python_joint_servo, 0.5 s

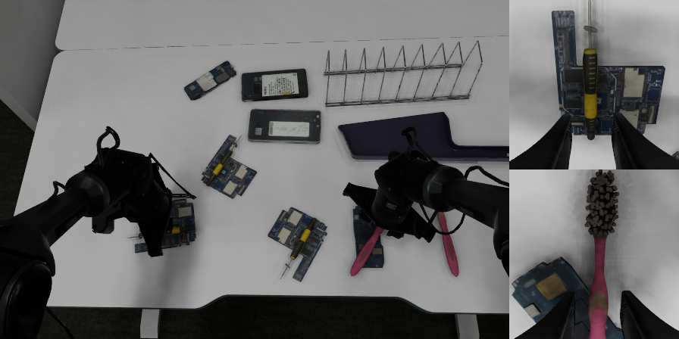R joints 31 110 -55 -4 41 66, 269 -156 22, 1 -3 -100, -53 -85 1, 31. L joints -13 96 -47 -1 45 -112, 256 244 61, -1 0 -100, 99 16 -1, 28. Camera -4 4 858, 41 9 -91, 4 -100 -8
right.servo_j([0.533, 1.916, -0.955, -0.064, 0.708, 1.145])
right.gripper.move(0.031)
left.servo_j([-0.229, 1.674, -0.814, -0.015, 0.786, -1.952])
left.gripper.move(0.028)

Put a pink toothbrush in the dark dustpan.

right.servo_j([0.533, 1.919, -0.955, -0.065, 0.703, 1.145])
right.gripper.move(0.006)
